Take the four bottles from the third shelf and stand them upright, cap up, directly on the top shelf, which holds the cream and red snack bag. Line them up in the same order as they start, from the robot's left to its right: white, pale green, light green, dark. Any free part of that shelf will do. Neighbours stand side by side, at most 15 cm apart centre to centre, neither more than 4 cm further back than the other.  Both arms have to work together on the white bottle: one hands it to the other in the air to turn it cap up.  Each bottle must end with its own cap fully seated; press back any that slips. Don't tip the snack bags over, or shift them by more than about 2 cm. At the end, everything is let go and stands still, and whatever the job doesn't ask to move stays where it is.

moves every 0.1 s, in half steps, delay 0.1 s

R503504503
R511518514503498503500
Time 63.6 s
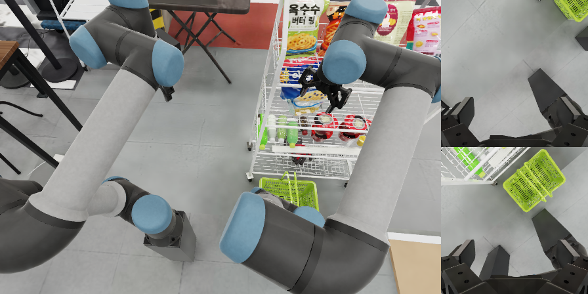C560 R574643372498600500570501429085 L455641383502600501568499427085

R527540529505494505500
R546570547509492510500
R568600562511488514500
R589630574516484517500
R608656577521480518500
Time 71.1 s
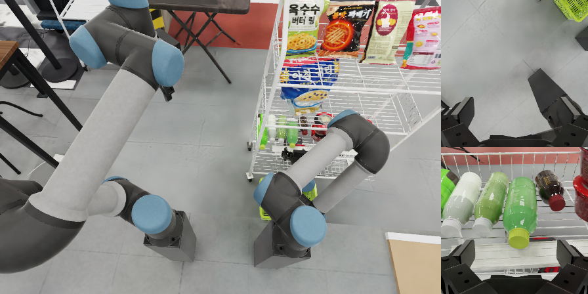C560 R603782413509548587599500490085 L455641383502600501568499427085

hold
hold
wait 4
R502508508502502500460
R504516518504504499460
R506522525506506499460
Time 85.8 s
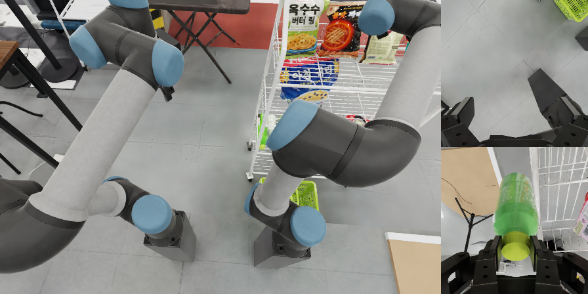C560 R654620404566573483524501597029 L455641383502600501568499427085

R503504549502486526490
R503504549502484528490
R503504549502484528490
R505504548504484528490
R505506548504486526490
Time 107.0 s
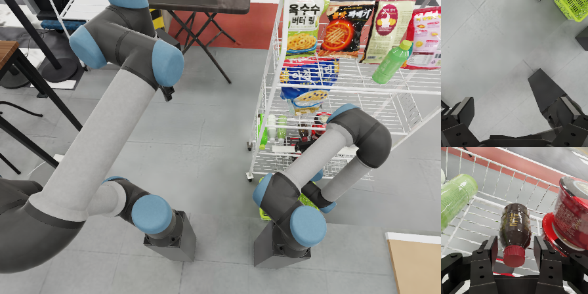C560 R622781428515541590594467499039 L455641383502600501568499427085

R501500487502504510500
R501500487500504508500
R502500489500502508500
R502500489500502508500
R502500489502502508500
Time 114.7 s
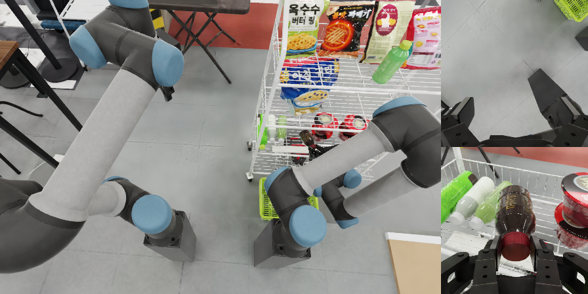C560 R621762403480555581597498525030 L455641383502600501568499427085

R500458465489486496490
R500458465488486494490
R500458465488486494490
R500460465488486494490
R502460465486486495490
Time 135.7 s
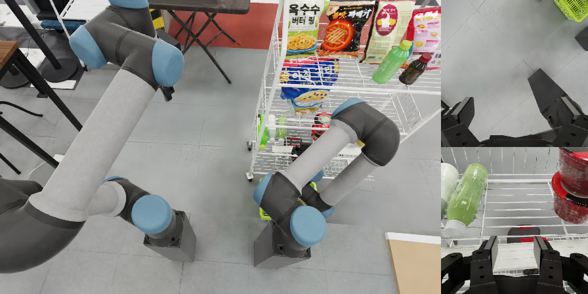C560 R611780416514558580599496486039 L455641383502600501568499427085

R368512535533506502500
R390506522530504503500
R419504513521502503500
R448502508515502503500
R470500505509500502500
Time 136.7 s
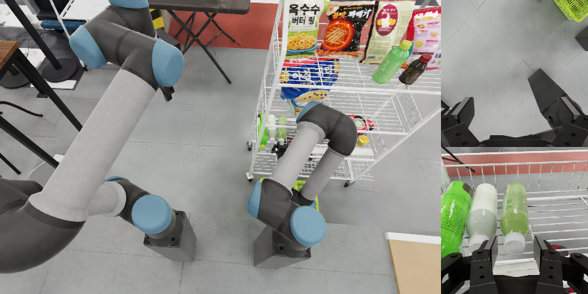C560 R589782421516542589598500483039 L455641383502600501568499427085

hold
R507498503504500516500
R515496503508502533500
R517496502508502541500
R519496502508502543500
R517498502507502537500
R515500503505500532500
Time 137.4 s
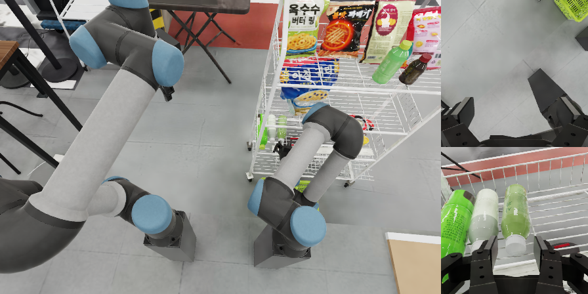C560 R591782422510541591597515482039 L455641383502600501568499427085

R512504506504500524500
R510506508503500520500
R506514515502500516500
R503522522501500512500
R501528529502502508500
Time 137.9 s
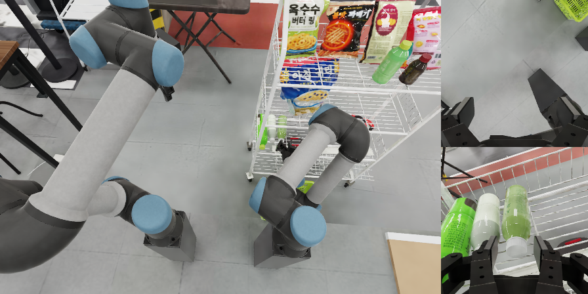C560 R592782423505540592595528483039 L455641383502600501568499427085

R499532531
R498534533
R498536535
R496536536
R496536536
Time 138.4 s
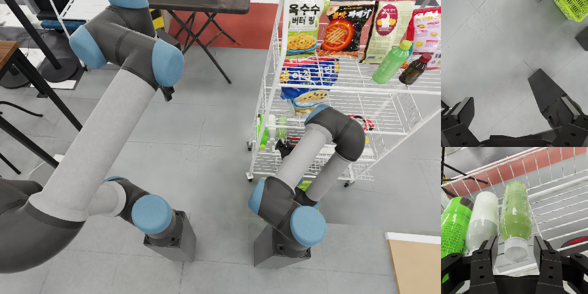C560 R592787427504539592594530483039 L455641383502600501568499427085

R496534534
R496528528
R497522521
R497514515
R498510511
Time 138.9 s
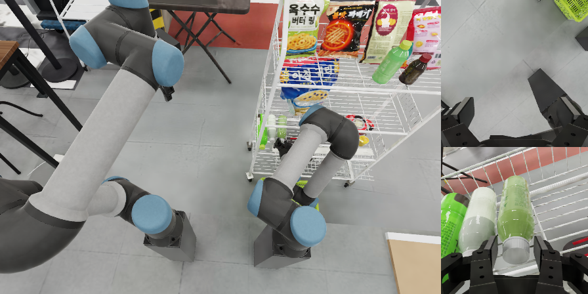C560 R592791432504539592594530483039 L455641383502600501568499427085

R499506506499500502461
R501504504499500502461
R500504502498500500461
hold
R500500502500500500470
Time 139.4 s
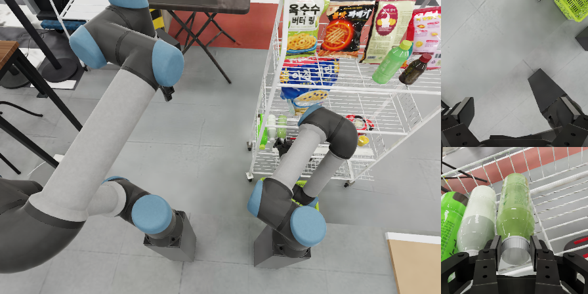C560 R591792433504540592593531482030 L455641383502600501568499427085

R500500500500500500470
R503492493502498500470
R505484485
R507476476504498499490
R509470469505498497490
R511464467507498496490
R511462467507498496490
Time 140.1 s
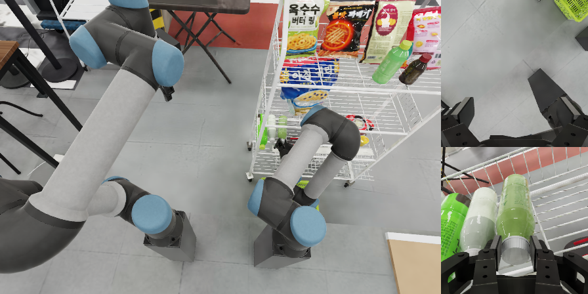C560 R592790430503538592594531484029 L455641383502600501568499427085

R511462467507498496490
R508462465503494493490
R508462465500490492490
R506460466497486488490
R509458467497484486490
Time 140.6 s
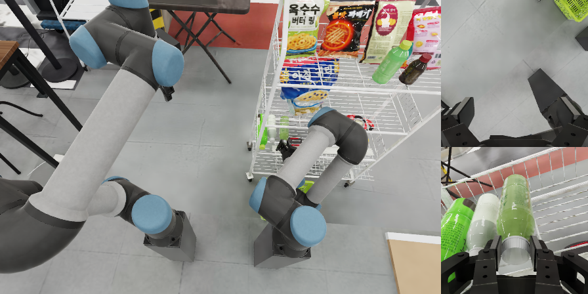C560 R593785425502536593595529487029 L455641383502600501568499427085

R509456467494482485490
R509456469494482485490
R507456470494482483490
R507456470494480483490
R507456470494480483490
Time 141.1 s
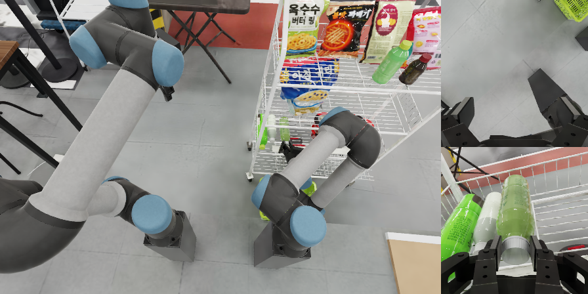C560 R594780420496539592597522495029 L455641383502600501568499427085

R507458468492480483490
R507458468492482483490
R507458468492482483490
R507456468492482483490
R507456468492482485490
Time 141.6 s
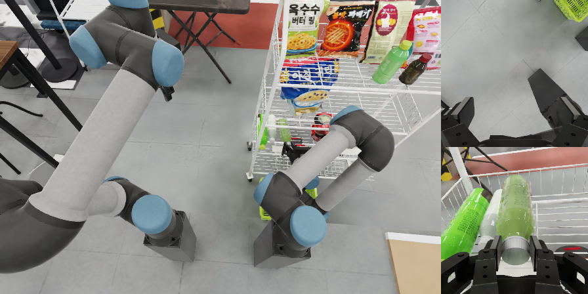C560 R594774415491544589599514504029 L455641383502600501568499427085

R507456468492480485490
R507458468492482485490
R507458468492482485490
R507458468493482487490
R507458468491484488490
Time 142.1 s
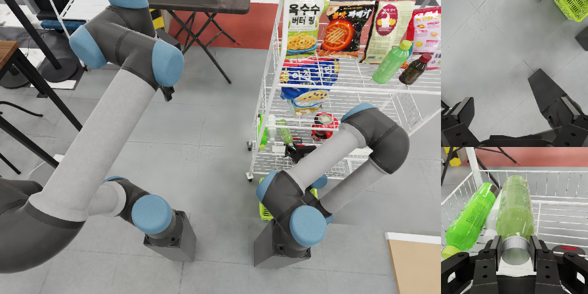C560 R595769410485549586599507513029 L455641383502600501568499427085

R506456466491484488490
R504456466491484488490
R504458466491484490490
R502458467491484490490
R502458467490486492490
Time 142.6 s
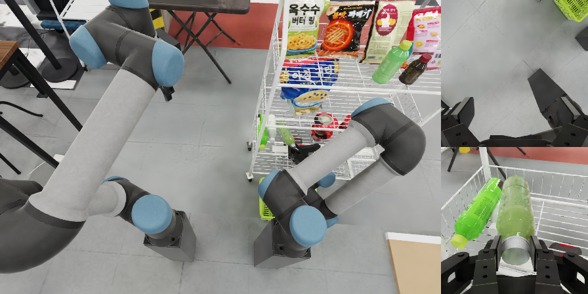C560 R596763405481554582598501522029 L455641383502600501568499427085

R502458467490486492490
R502458467490486492490
R502458467490486492490
R502458467490486492490
R502458467488486493490
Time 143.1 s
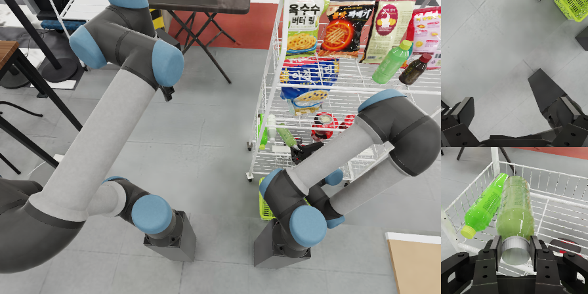C560 R596758401477559578596499528029 L455641383502600501568499427085

R502460465488488493490
R502460465488488494490
R502460465488488494490
R502460465488488494490
R502460465488488494490
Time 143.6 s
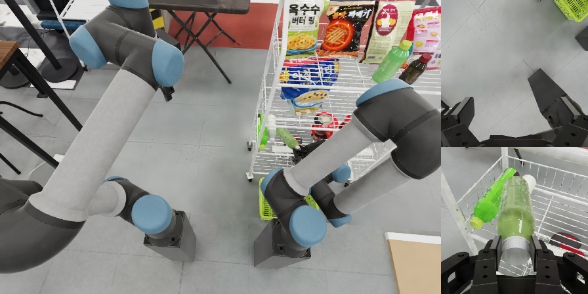C560 R597752396474564572594498535029 L455641383502600501568499427085

R502460465488488494490
R502460465488488494490
R502460465488488494490
R500460465488488494490
R502460465488488493490
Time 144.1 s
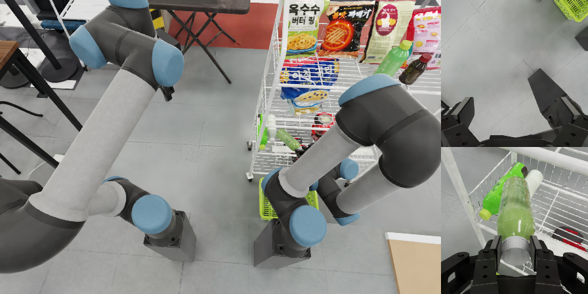C560 R597746391472569566591499540029 L455641383502600501568499427085

R502460467488488493490
R502460467488486493490
R504460466488488493490
R504460466488488494490
R504460466490488494490
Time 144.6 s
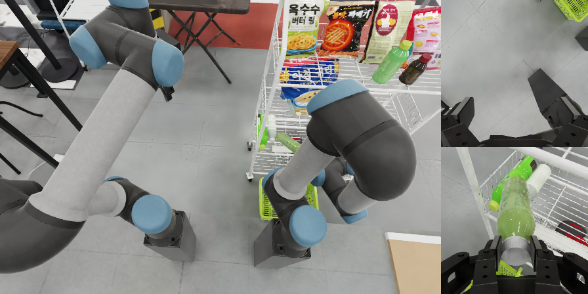C560 R597741385470574560589499546029 L455641383502600501568499427085

R504460466490488494490
R504460466490488494490
R504458466488488493490
R504458466488488493490
R504458466488488493490
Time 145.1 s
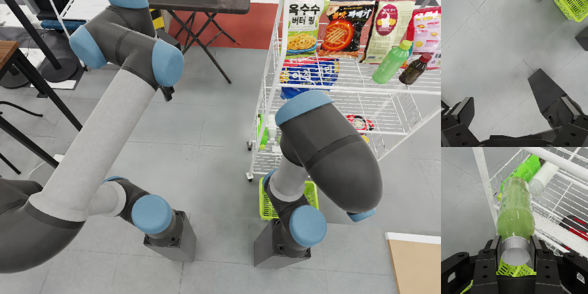C560 R598735380468578553586499552029 L455641383502600501568499427085

R503462470490488494490
R504466472490490494490
R504476481493492496490
R503484487495494497490
R503490493
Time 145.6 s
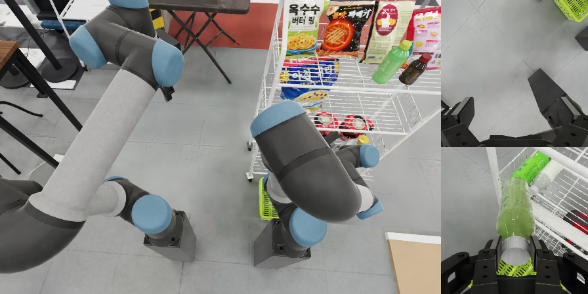C560 R598730376467582547582500557029 L455641383502600501568499427085

R503494495
R501496498
R502496500
R502496500
R502496500
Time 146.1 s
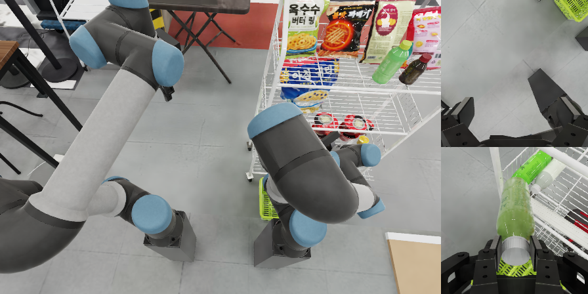C560 R598730375467582546582501558029 L455641383502600501568499427085

R502496500
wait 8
R502500500
R510494500493496497490
R522486497486490493490
R538474495476484487490
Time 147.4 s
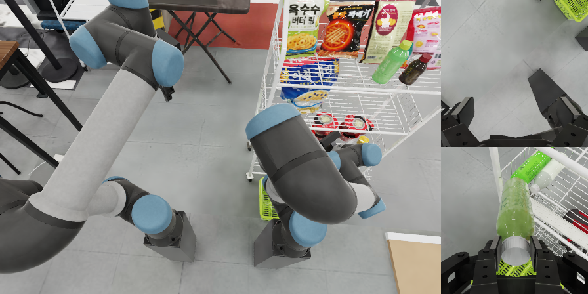C560 R599729375468583545581500558029 L455641383502600501568499427085

R552458496467476481490
R567440499457470473490
R581416504449464467490
R593390511443460460490
R602360521441458450490
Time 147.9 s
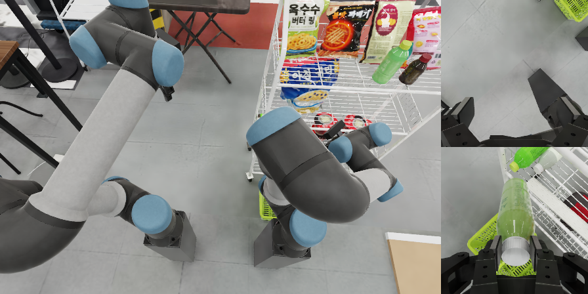C560 R607722375473593526574503568029 L455641383502600501568499427085

R604330533440456444490
R604298548440454436490
R597270562442454429490
R570316552458466444490
R559298560462466441490
